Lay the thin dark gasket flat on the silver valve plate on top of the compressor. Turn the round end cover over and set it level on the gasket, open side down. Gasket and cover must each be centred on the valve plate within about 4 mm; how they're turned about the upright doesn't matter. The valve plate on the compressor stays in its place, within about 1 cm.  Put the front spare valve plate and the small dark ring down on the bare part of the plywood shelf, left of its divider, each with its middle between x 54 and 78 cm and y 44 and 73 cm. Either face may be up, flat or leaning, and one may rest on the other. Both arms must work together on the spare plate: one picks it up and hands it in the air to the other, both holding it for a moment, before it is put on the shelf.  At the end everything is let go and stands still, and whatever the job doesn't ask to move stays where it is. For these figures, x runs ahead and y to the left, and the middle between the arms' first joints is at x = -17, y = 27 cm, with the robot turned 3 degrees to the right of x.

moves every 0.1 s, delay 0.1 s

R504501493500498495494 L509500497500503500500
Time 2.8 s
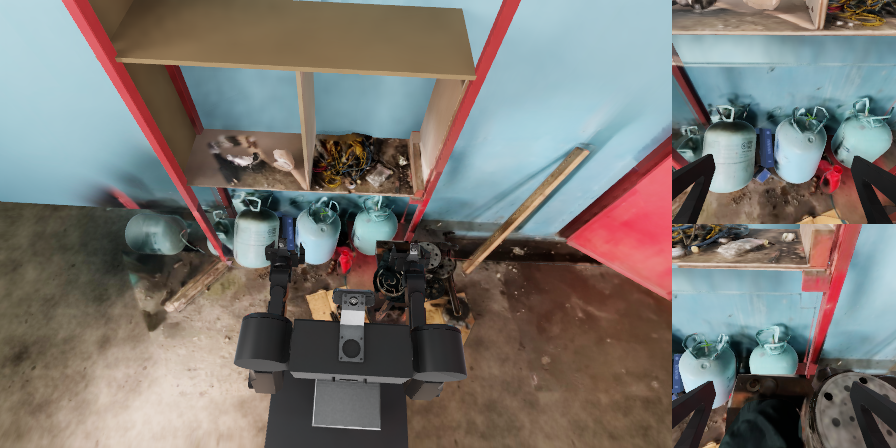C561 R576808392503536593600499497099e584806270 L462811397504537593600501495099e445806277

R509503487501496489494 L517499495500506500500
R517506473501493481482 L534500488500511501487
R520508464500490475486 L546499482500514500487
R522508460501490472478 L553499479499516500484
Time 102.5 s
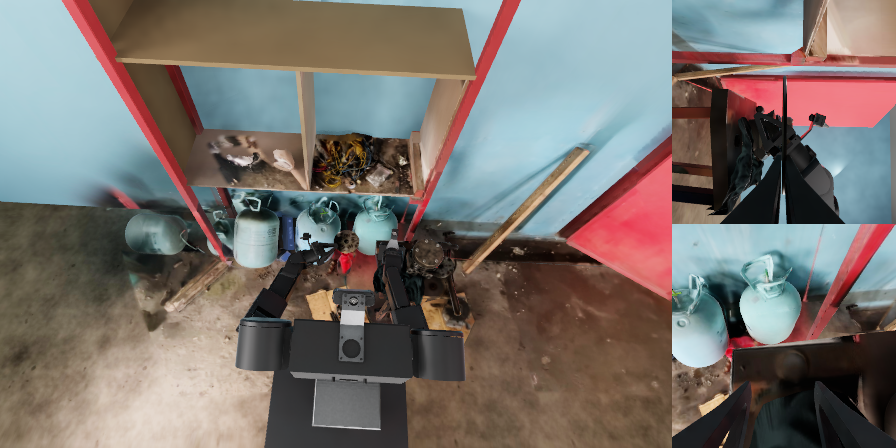C561 R566839406516570569598498479047e580805299 L511824401591500542499400501003e435798316

R501510467499524501506
R502513479500516501500
R500521487500509501500
R503524489498505500500e503500500
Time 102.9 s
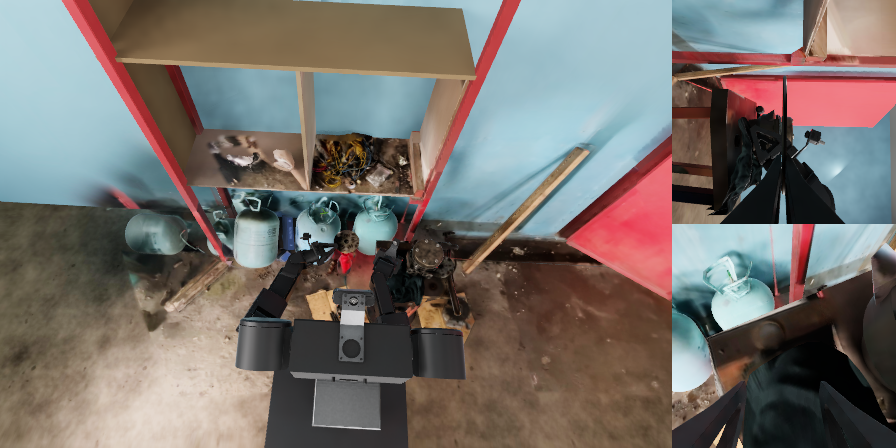C561 R567841398534569564588500453053e568807294 L511824401591500542499400501003e435798316

R500523491496501501500e509499502
R499513497498497498500
R503511497
R502507498
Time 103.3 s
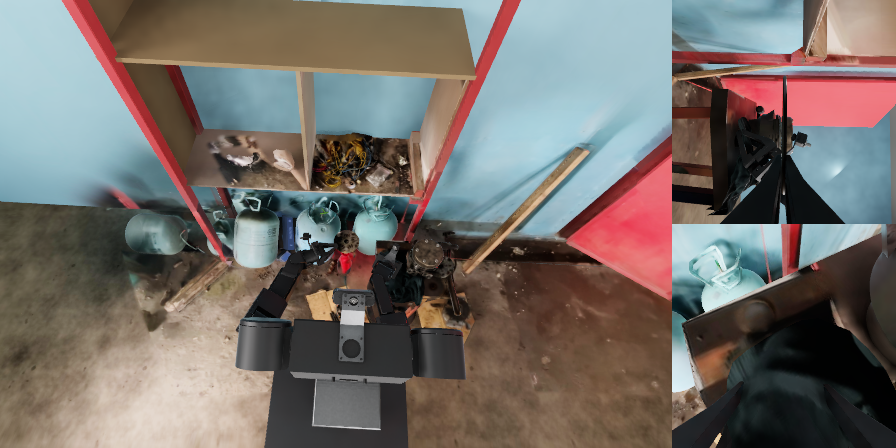C561 R567849396535571561586501449053e568807294 L511824401591500542499400501003e435798316

R502504498
R502501499
hold
R502501499
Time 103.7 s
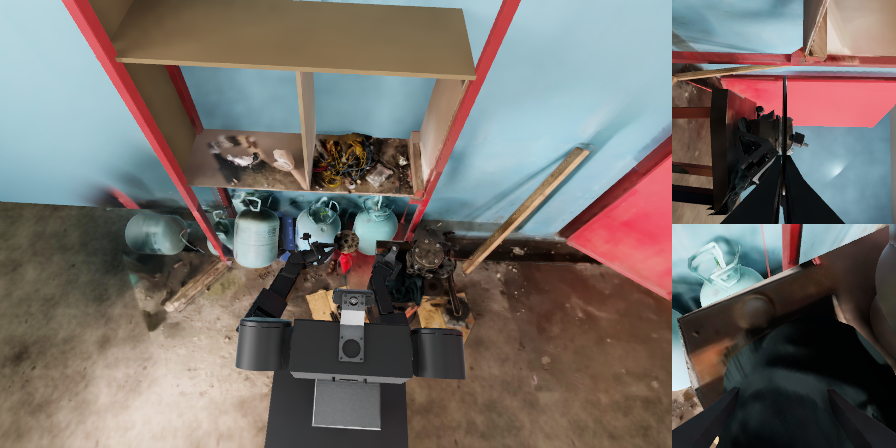C561 R567850395535571561586501450053e568807294 L511824401591500542499400501003e435798316

hold
hold
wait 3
R500502499500500500493
R500503499500500500493
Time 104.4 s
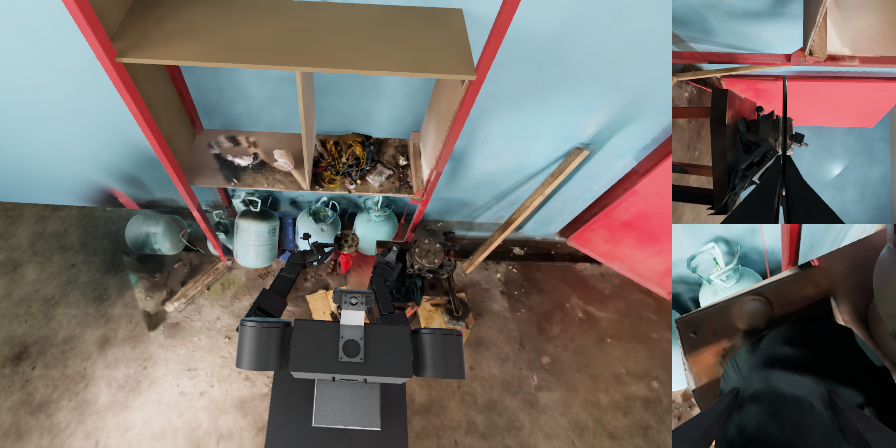C561 R568850395535571561587500450051e568807294 L511824401591500542499400501003e435798316

R500503499500500500460
R500502499500500500460
R499502499499500500468
R500502499499500500474
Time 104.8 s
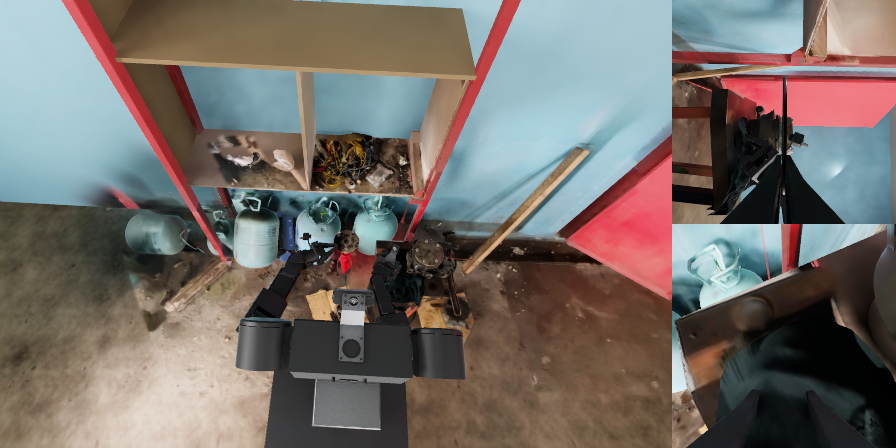C561 R568850396535571561587500450027e568807294 L511824401591500542499400501003e435798316

R500502499499500500474
R500502499499500500474
R500502499
R500502499
R500502499
R500502499
R500502499
R500502499
hold
R500502499
R496491496
R491481494
R479460498503496500490
R470445501504491501490
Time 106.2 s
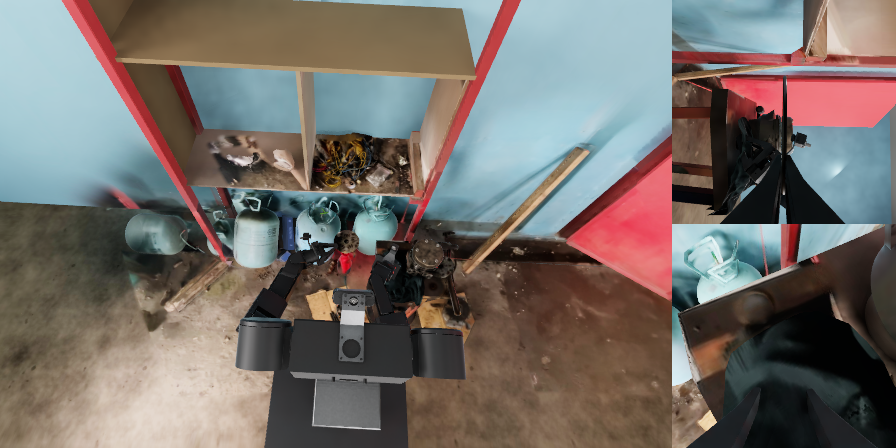C561 R565845394535573558588497452027e570807295 L511824401591500542499400501003e435798316

R462441510505482502490e521497509
R461443518506475501490e530493519
R462444523506472499490
R459438528507472501490
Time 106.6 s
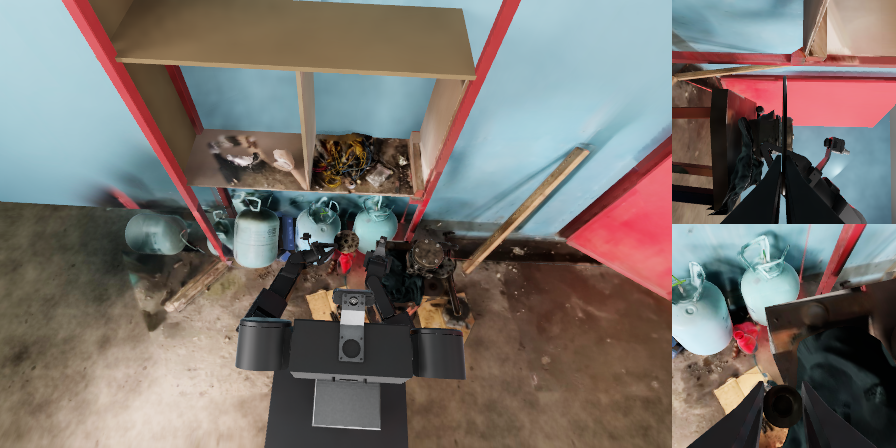C561 R549829396514575565598498482027e576805299 L511824401591500542499400501003e435798316

R450447524506473502490
R448459519505475501490
R443479512504478501490
R445492508504482501490
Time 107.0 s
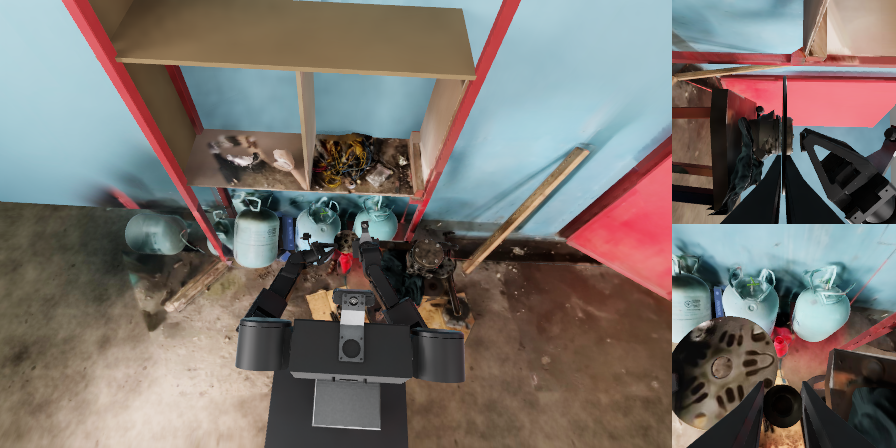C561 R531817403490572568599499515027e580802309 L511824401591500542499400501003e435798316

R458507503500488501490
R468508502500493502490
R483509503501497502490
R490511503
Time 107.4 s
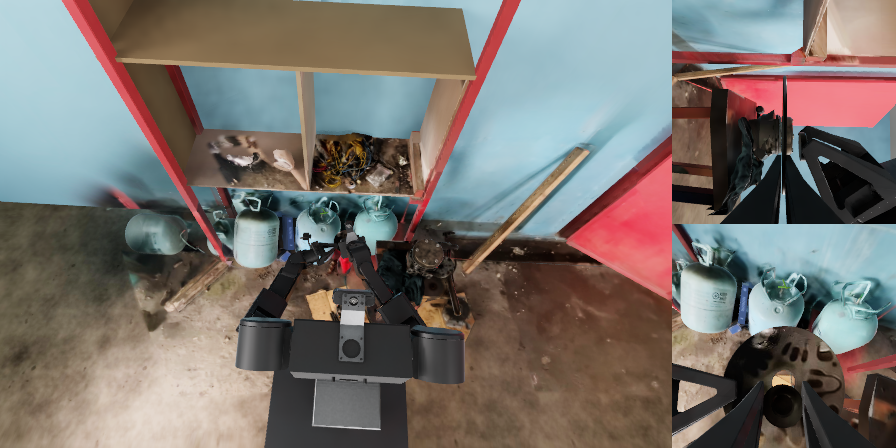C561 R518821404480572567595499530027e577801313 L511824401591500542499400501003e435798316

R492505501
R492499499
R491495500
R491495500
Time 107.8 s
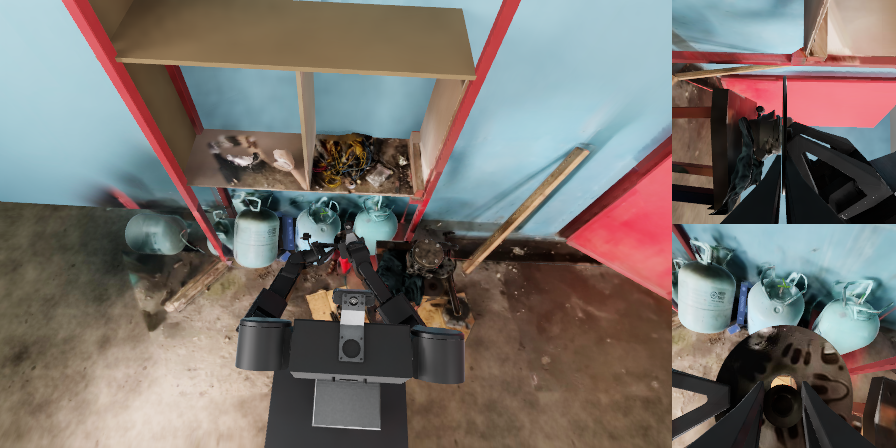C561 R519824405481572567596498530027e576801313 L511824401591500542499400501003e435798316

R491495499
R494496499
R497497500
R498497500
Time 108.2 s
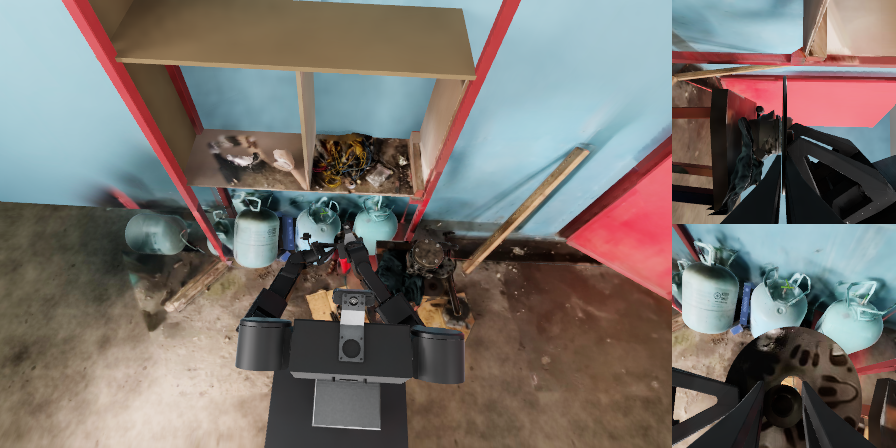C561 R517823405479572567595499530027e576801313 L511824401591500542499400501003e435798316

R498497500
R499498500
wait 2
R503499503
R506499506
R510500508
R513499510
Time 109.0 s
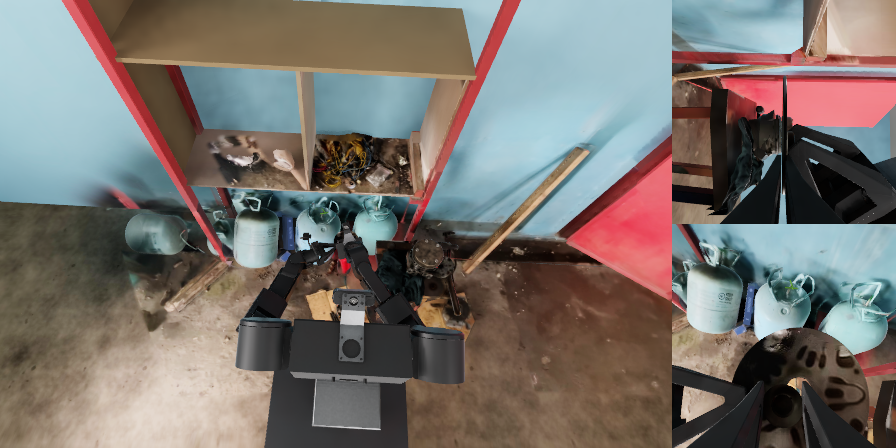C561 R515823404477571566595501532027e576801314 L511824401591500542499400501003e435798316

R512499509
R513501508
R513502506500502498514
R513502506500502498514
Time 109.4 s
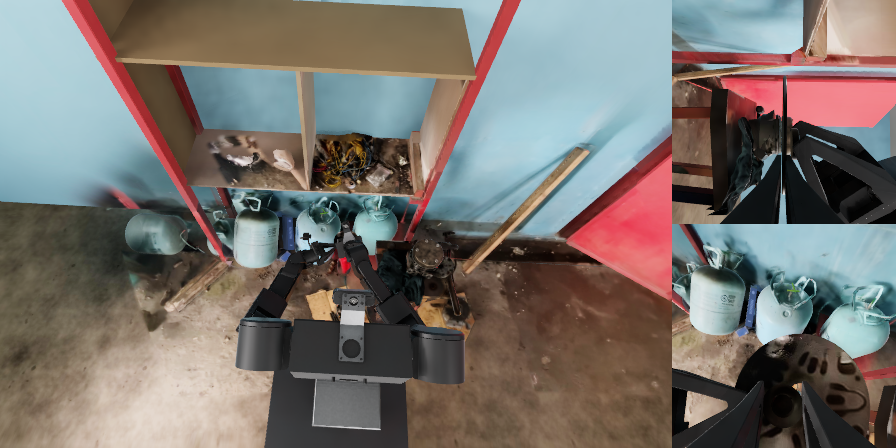C561 R515822405476571566595501533027e576800314 L511824401591500542499400501003e435798316

R512501506501502498513
R513501506
R510501505
R506500503
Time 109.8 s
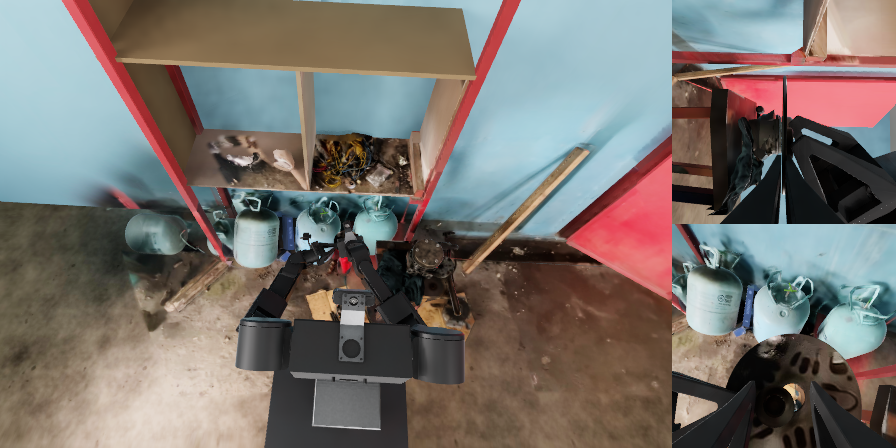C561 R517822406477571567595500532040e576800314 L511824401591500542499400501003e435798316

R502501501
R503489497
R506477494
R516464491506502501500
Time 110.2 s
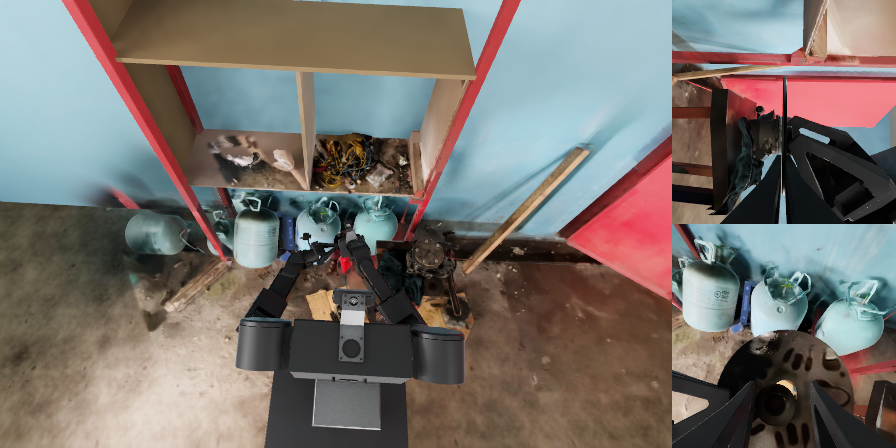C561 R519822405479573565595500531040e578800314 L511824401591500542499400501003e435798316

R524459488510504503500
R542472481516508504511 L492497503500497500497
R554488474519511505511 L484493506500494500497
R560499468517511504513 L466486510500488500497
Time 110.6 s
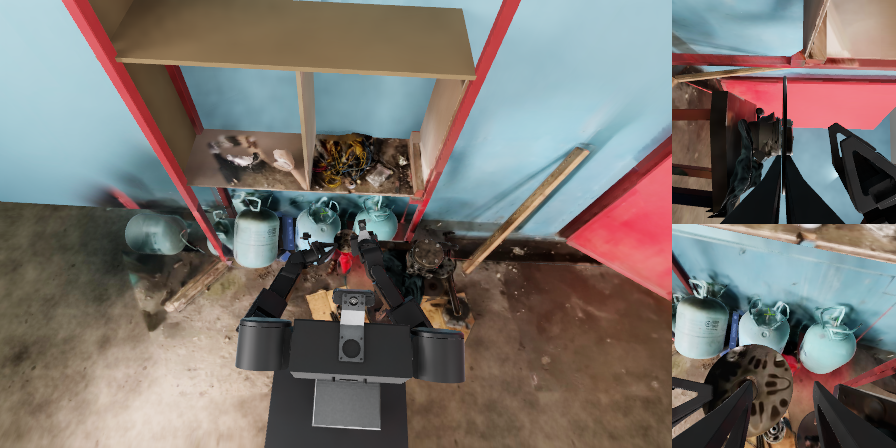C561 R535808402485555582598498520049e587801304 L510823402589500545499400501003e433797314

R559493472518511504508 L451482514500483501497
R544492478514509504508 L442476516501481501497
R531496482509506503505 L442471518502480500497e484500475
R512498489504502502500 L443469518502479499497e490502477
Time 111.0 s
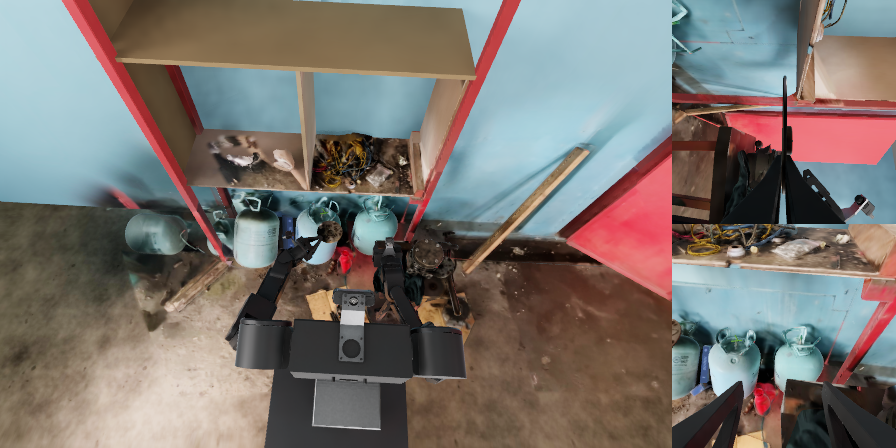C561 R555806395495535594600499506059e596802287 L489816409574502567500400502003e426797308

R504501492 L443470518502478499497
R497500495 L444473519502480500497
R497500495 L441474524502479501497
R497500495 L443478531501478500497
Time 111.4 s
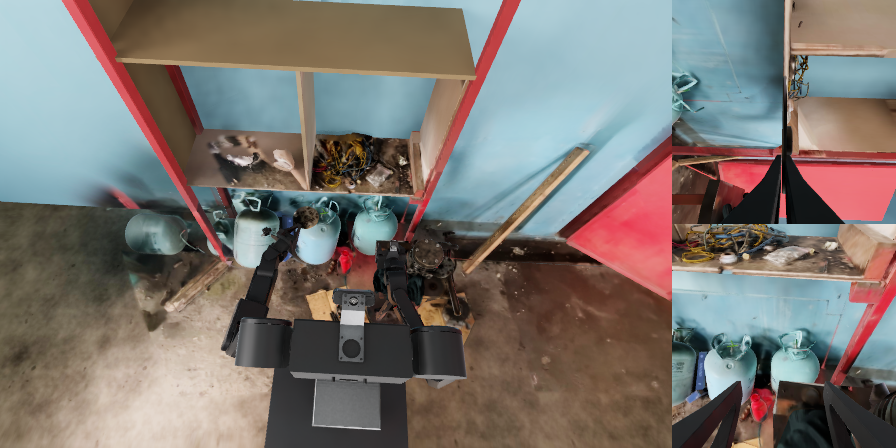C561 R556806394495534594600498506059e597802284 L467807418549502587500400502003e424797304

R497500495 L446480536501479500497e507500514
R498501495 L450481547502480500497e513499529
R498502497 L452486554502478499497
R499501499 L464499554500481499497
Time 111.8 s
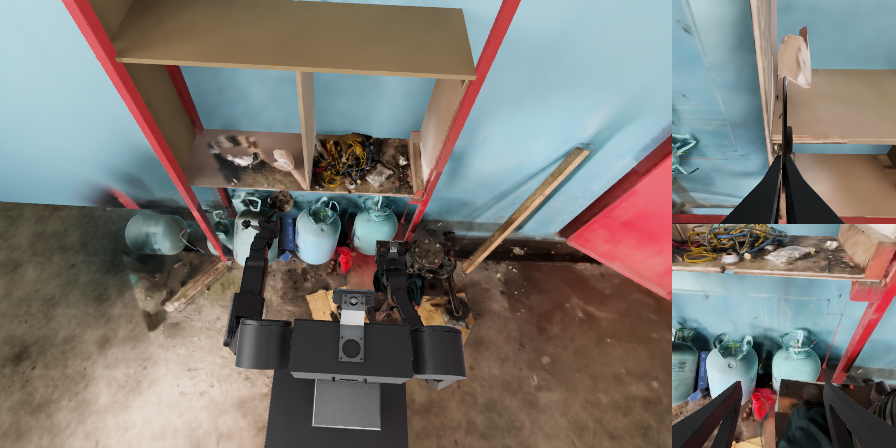C561 R556806393495534594600499506059e597802283 L446800435521500598502400499003e425795311

R499500499 L467506552499482498497
L472509544498485498497
L478508535498489498497
L485510523498493499497
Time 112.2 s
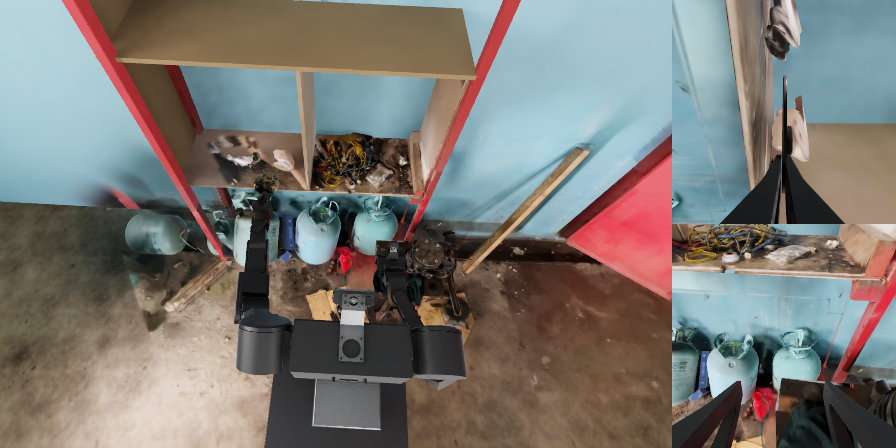C561 R556806393495535594600499506059e597802283 L436800450503499600501400499003e430792325

L490510517498495499497
L495513511498496499497
L498514509498497499497
L500515507
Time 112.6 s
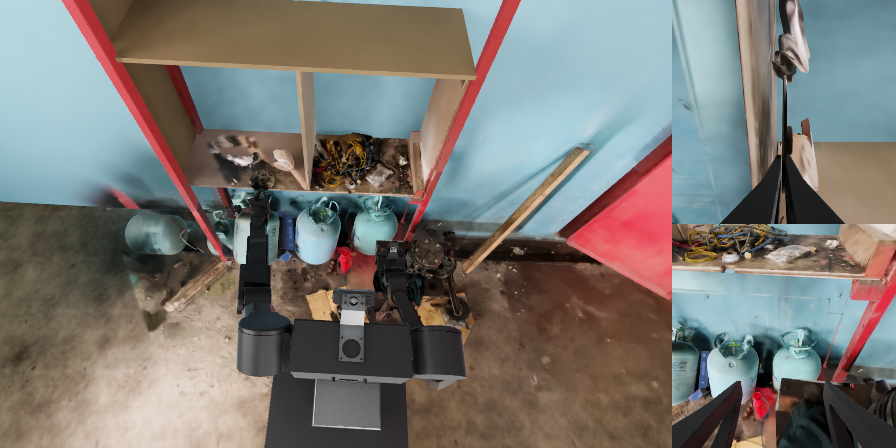C561 R556806393495535594600499506059e597802283 L432804455496500600501400500003e432789331

L501514505
L502509504
L503504504
L503502504499500500537
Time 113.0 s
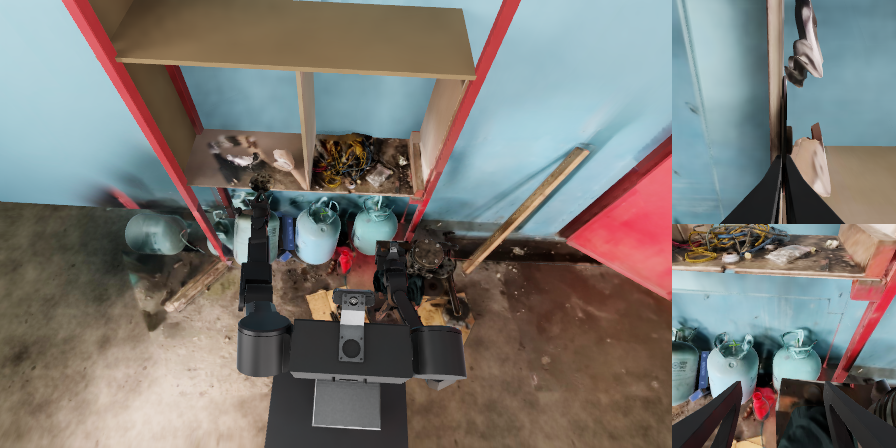C561 R556806393495535594600499506059e597802283 L431807456495500600500400500003e433788333

L503502503500500500537
L503503503499500499528
L503507502498500499508
L503504501
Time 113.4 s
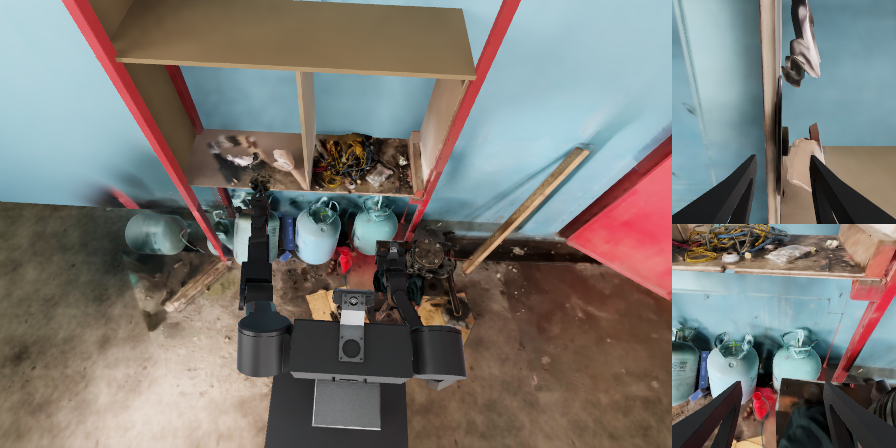C561 R556806393495535594600499506059e597802283 L432807456495500600500400500039e433787334

L501503501
hold
L500500493
L501499485
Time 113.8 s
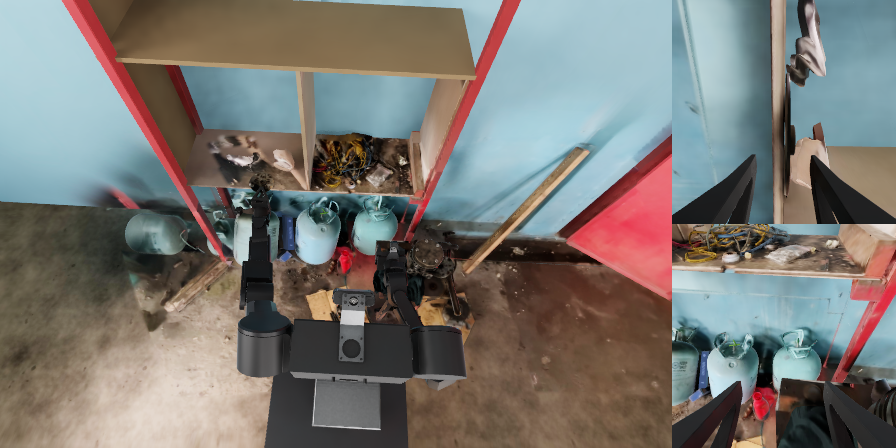C561 R556806393495535594600499506059e597802283 L432808456494501600500400501039e434789332

L503497473500501500500
L502500465498500500500
L502493460495500500505e496522454
L503482461493500500505e495518456
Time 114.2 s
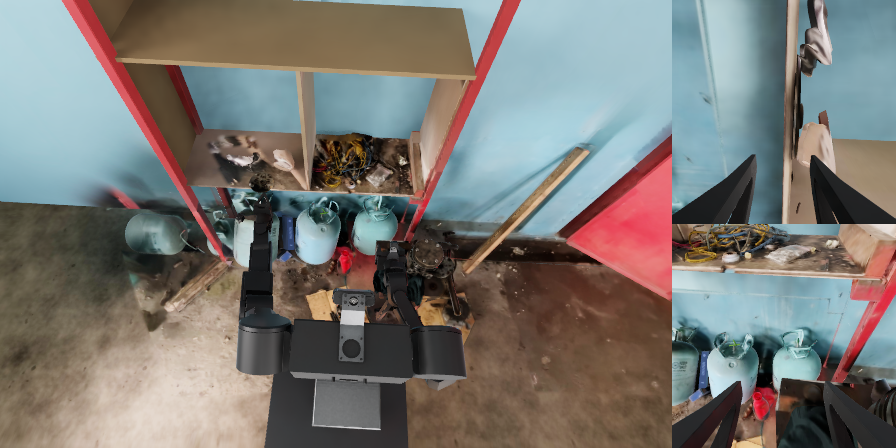C561 R556806393495535594600499506059e597802283 L435811447496508600499400508040e433793324

L505467461494500500507
L510466462492501500505
L505469469495501501505
L500475478498501502500
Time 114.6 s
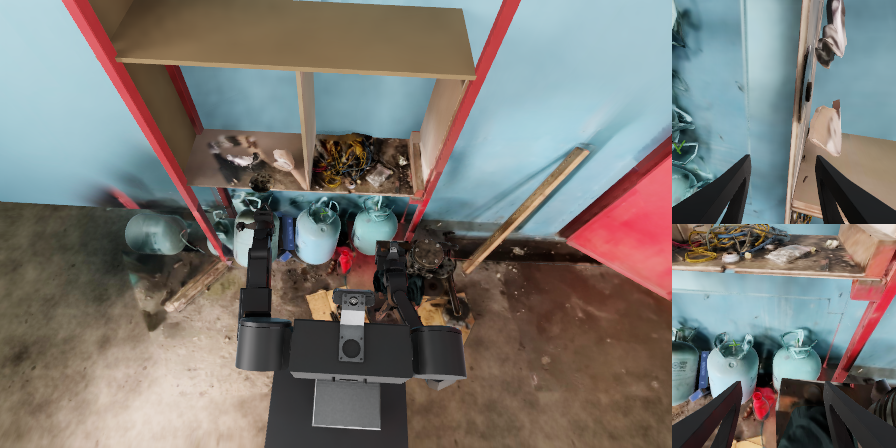C561 R556806393495535594600499506059e597802283 L439804432496526597498403526048e432798311

L497487487
L496495492
L494501493
L494503493
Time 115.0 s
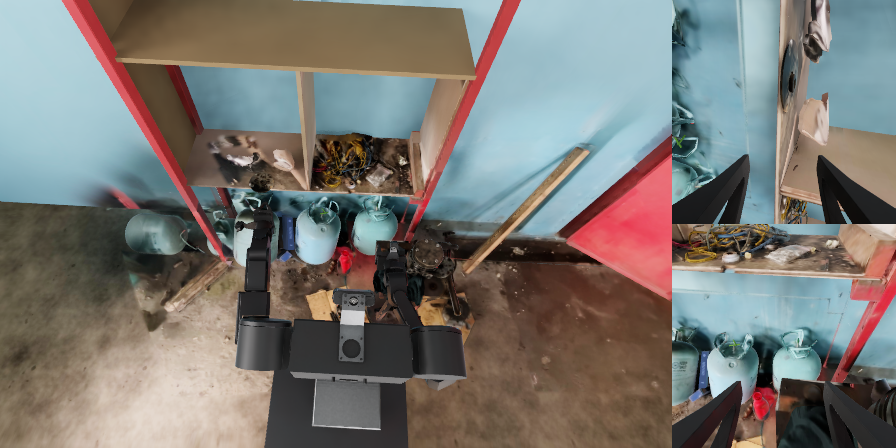C561 R556806393495535594600499506059e597802283 L439800431496526596498403526049e431798309

L494503493
L494502494
L496501496
L498499498
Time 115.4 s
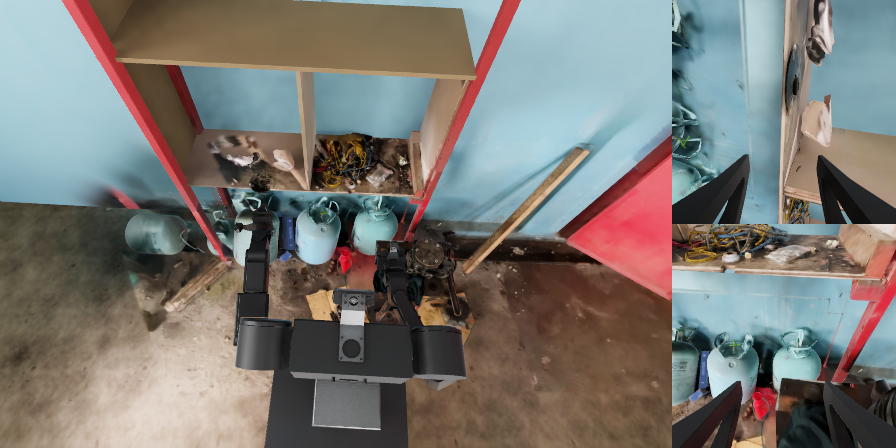C561 R556806393495535594600499506059e597802283 L438801429496527596499404527049e430798308

hold
hold
hold
hold
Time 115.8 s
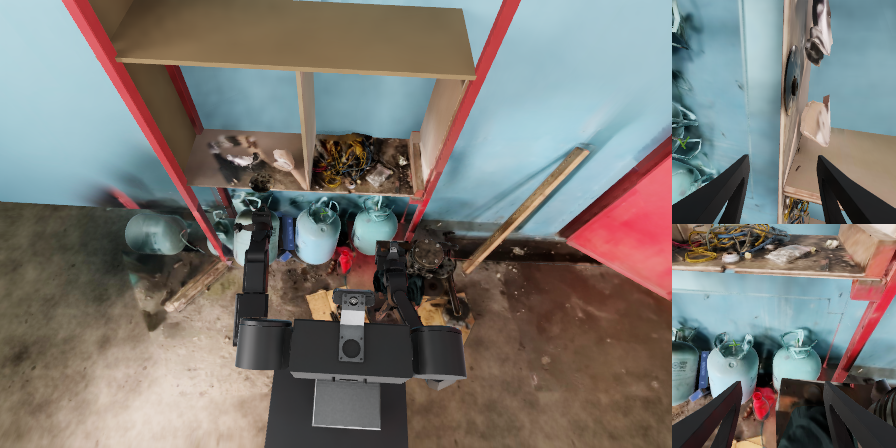C561 R556806393495535594600499506059e597802283 L438801429496527596499404526049e429798308

hold
hold
hold
hold
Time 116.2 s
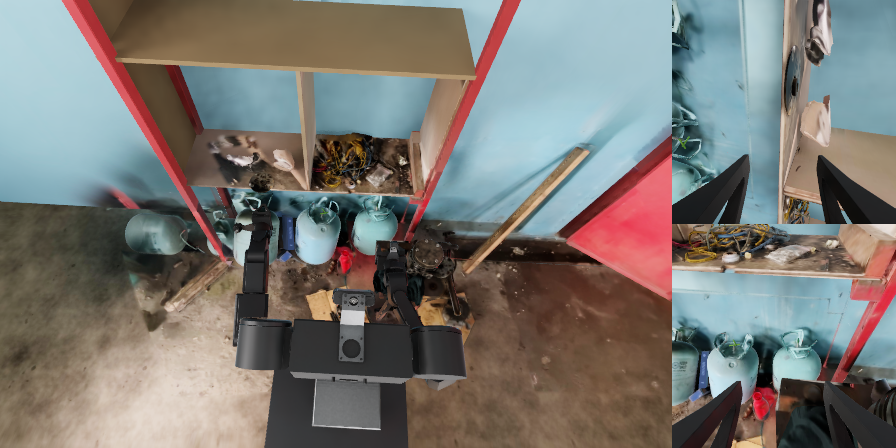C561 R556806393495535594600499506059e597802283 L438801429496527596499404526049e429798307

hold
hold
hold
hold
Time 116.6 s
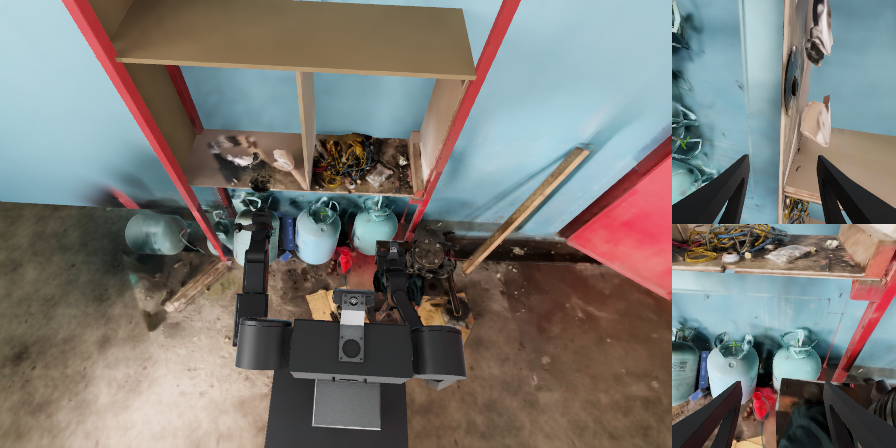C561 R556806393495535594600499506059e597802283 L438801429496527596499404526049e429798307

hold
hold
hold
hold
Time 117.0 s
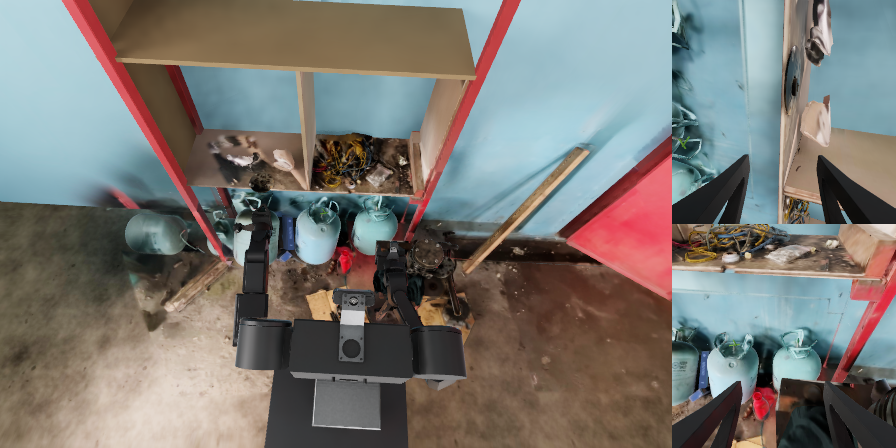C561 R556806393495535594600499506059e597802283 L438801429496527596499404526049e429798307

done
